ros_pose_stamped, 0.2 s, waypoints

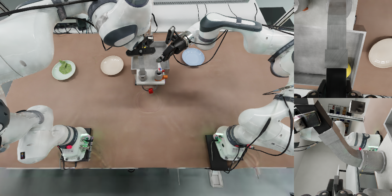R 381 -45 365, -63 77 -9, 19 4 -98, 6. L 434 63 418, 39 3 -92, -11 99 -2, 28. Camera -54 20 937, 35 1 -94, -1 -100 -1
right_pose: {position: {x: 0.3808, y: -0.0452, z: 0.3648}, orientation: {x: -0.670, y: -0.309, z: 0.172, w: 0.653}}
right_gripper: {position: 0.0060}
left_pose: {position: {x: 0.4338, y: 0.0625, z: 0.4176}, orientation: {x: -0.057, y: 0.978, z: 0.004, w: 0.198}}
left_gripper: {position: 0.0279}

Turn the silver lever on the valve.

right_pose: {position: {x: 0.3785, y: -0.0456, z: 0.3655}, orientation: {x: -0.672, y: -0.333, z: 0.154, w: 0.643}}
right_gripper: {position: 0.0003}
left_pose: {position: {x: 0.4324, y: 0.0629, z: 0.4156}, orientation: {x: -0.057, y: 0.979, z: 0.006, w: 0.196}}
left_gripper: {position: 0.0000}
